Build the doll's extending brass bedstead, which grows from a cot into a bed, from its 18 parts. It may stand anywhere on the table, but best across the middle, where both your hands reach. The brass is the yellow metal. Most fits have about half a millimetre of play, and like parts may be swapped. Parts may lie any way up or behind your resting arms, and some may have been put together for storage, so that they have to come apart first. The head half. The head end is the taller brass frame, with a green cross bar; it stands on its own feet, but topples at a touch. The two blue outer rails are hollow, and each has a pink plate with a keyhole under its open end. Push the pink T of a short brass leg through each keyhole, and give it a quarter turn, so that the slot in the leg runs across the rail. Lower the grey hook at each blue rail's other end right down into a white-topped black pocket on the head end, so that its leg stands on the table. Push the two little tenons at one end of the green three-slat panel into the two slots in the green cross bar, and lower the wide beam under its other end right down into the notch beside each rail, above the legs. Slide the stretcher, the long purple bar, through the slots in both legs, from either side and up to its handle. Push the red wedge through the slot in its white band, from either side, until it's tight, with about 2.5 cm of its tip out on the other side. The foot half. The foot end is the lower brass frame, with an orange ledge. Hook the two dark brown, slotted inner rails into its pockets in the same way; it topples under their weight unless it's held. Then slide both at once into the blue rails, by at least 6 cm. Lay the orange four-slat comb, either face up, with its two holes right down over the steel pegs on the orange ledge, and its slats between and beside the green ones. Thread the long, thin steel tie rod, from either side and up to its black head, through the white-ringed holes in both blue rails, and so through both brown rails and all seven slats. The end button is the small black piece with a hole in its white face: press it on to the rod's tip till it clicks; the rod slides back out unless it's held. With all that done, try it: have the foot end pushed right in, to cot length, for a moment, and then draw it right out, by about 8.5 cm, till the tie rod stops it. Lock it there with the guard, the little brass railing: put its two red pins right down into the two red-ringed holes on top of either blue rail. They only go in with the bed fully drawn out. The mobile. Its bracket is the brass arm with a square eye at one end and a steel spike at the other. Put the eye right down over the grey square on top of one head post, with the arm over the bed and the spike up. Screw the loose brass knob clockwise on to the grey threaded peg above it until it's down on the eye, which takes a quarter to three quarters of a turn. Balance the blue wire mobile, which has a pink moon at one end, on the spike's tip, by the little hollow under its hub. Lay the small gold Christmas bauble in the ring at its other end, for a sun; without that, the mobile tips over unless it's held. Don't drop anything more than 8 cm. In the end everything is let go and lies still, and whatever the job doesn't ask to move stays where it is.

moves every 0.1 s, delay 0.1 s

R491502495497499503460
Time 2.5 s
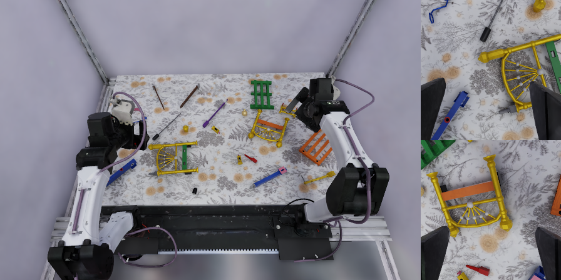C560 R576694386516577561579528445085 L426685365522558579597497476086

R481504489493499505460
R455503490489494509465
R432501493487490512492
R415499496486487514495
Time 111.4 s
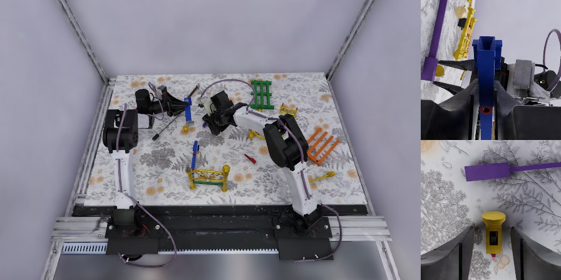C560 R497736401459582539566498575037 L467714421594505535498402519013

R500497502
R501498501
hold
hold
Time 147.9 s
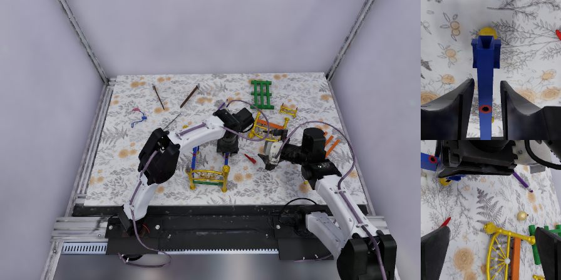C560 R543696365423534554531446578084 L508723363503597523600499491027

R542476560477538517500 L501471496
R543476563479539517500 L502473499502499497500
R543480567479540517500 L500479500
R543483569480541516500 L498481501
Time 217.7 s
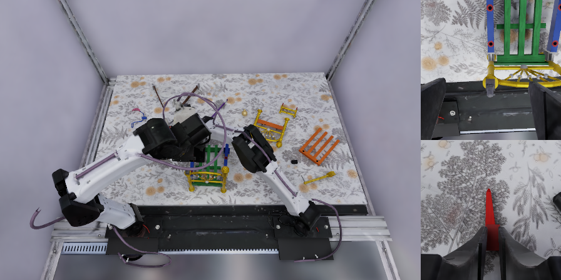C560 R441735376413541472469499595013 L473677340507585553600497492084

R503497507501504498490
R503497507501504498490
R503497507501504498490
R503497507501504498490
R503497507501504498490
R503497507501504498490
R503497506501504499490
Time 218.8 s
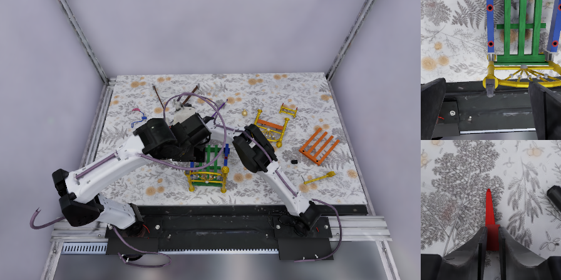C560 R442736377413543476473499596013 L473677340507585553600497492084

R499497500
R498497500
R498497500
R498497500
R498497500
R499497500
R499497500
R498497500
R498497499
R498498499
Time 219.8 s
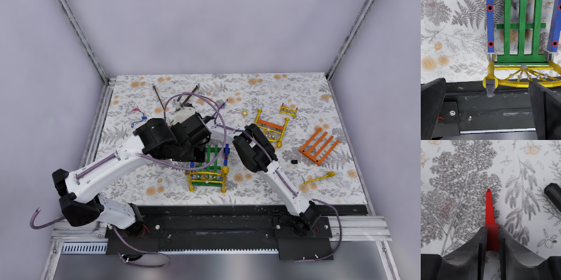C560 R442735378413543477474499596013 L473677340507584553600497492084

R498497499
R498498499 L500500500500500500460
R499499500 L500500500500500499460
R499499500500500500490 L500500500499500500460
R500500500 L500500500499500500487
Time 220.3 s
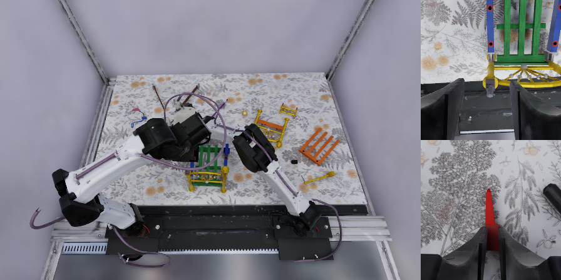C560 R442735378413543477474499596013 L473677340507584553600497492043

R500500500500500500516 L500499500500500500492
R500500500500500500516
R500500500500500500515
hold
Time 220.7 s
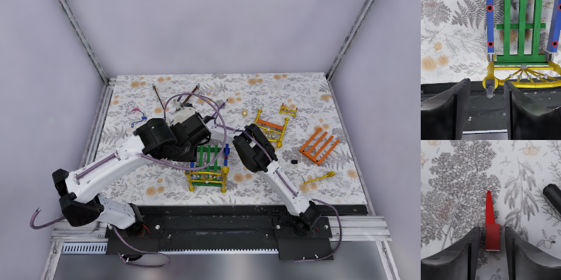C560 R442735378412542477474499596027 L473677340507584553600497492035

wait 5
R504499499499499500500
R508498499
R509482498497499501500
R509466497495499503500
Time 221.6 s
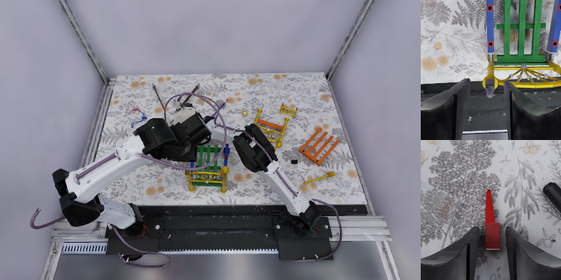C560 R443735379412543477474499597027 L473677340507585553600497492035

R499436489492496509500
R489411479489494515500
R495400475484494517508
R504396476481495517508
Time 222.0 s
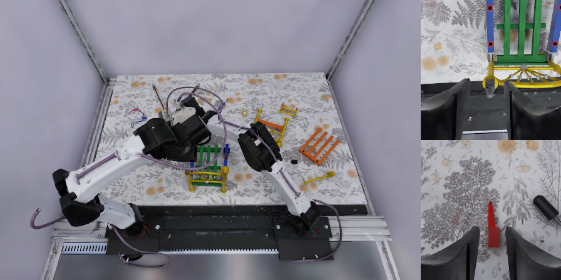C560 R442714376409531474474505596032 L473677340507585553600497492035

R528410486475501510506
R548427494471505503500
R569452509467513495500 L502499501500501499500
R580471519465519490500 L504500502500502498500
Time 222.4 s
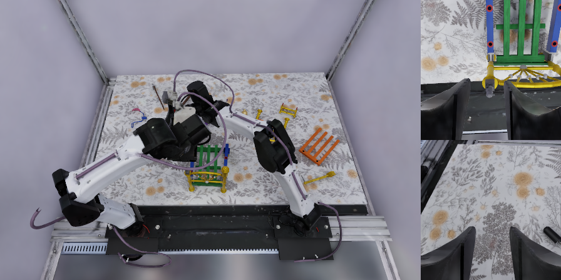C560 R452692375405519474479522595035 L473677340507584553600497492035

R585490519463523486500 L521504515500507496500
R586503515462524483500 L537508527500513494500
R586515507462525481500 L551518548501516494500
R586523502462527479500 L559525563501518493500
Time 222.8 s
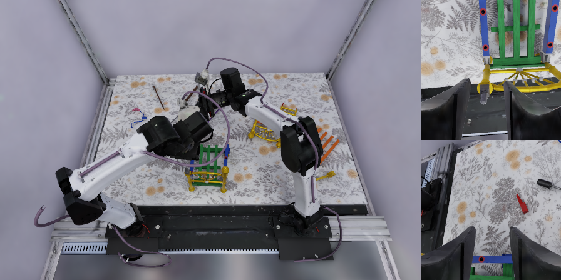C560 R480686383403525493506550586035 L478680345510585551599497485035

R587531494462527479500 L558529574503519492500
R587534488463527479500 L556529579505521491500
R575535484468523482500 L549528582509522490500
R564534482473520485500 L544526584511522490500
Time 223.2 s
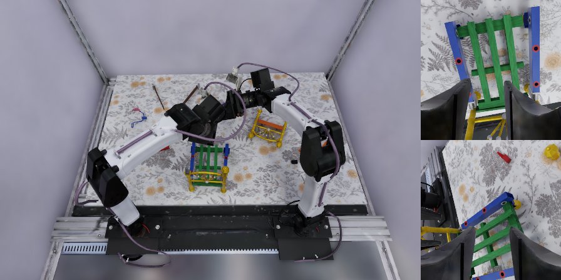C560 R506691384410542509538569561035 L490694366518587547596495473035

R539527483481512490500 L536527586513523490500
R521520486487506493500 L531528588515522490500
R507512490492502496500 L523530588517523491500
R502509492494500498500 L517530588519522492500
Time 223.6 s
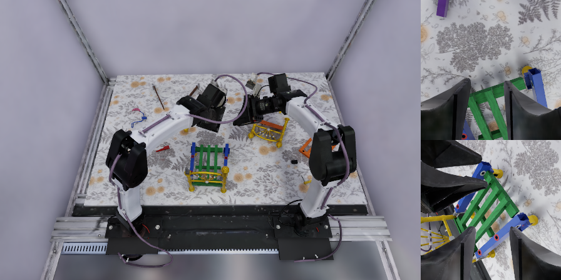C560 R517696381414550514550573547035 L495708390528583547590494457035

R501507493495500498500 L509531584519521493500
R500507493495500499500 L502532580518518494500
R500507493495499499500 L499523560514514495500
R500507493495499499500 L499513543511509495500
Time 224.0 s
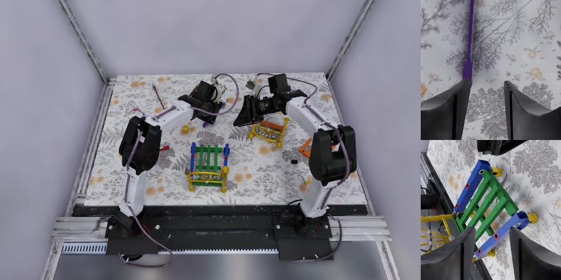C560 R517696381415550514550573546035 L491725411535579550584497446035

R500506494496499499500 L505498525509507495500
R499505496497500499500 L511487517509506494500
R500504498 L513485513508505494500
R499503499 L512487510506504495500
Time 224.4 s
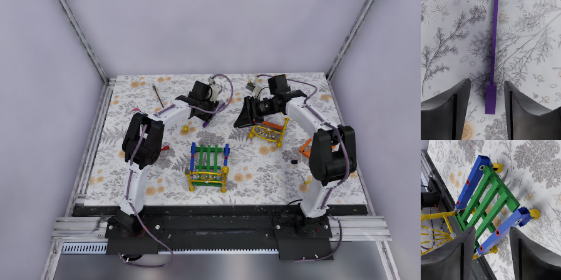C560 R517697380415551512551574544035 L490727415537578551582499443035

R499502499 L511488508505504495500
L510489508505503495500
L508491506504503496500
L506494504503502497500
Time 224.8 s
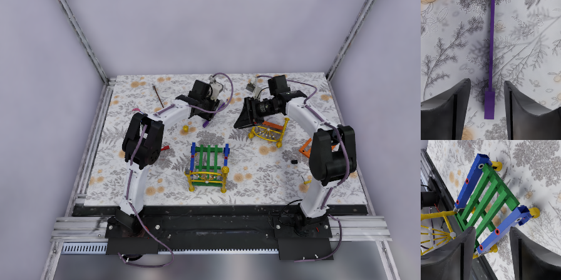C560 R517698379415552512551574544035 L492725417541574553581498441035

L503497502
L501498501
hold
hold
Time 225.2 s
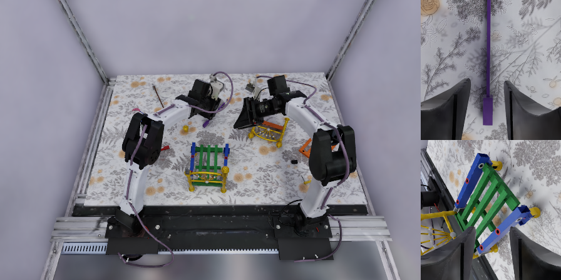C560 R517698379415552512551574543035 L493724418542573554580498440035

L498501499
L498501499
L498501499
L498501499
L498501499
L499501499
hold
L507498502499498493500
L516495506498496485500
L526496515494494472500
L531499522491492463500
L531504527487492457500
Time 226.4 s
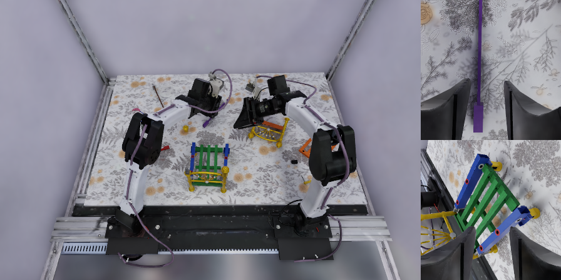C560 R517698380415552512551574544035 L499724421554565553580478445035

L529504529484493454500
L527497525483496453500
L527488523483498451500
L522483517481502452500
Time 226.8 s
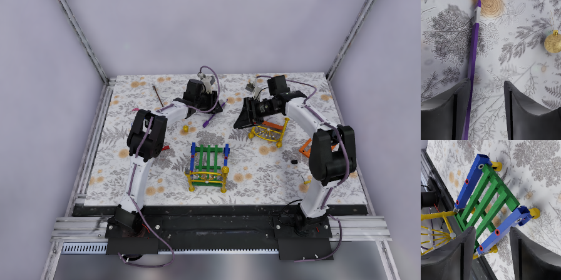C560 R517698380415552512551574544035 L503728429573548549568439459035

L516481512480505452500
L506485503477510455500
L498488496476514457500
L487492487474518461500
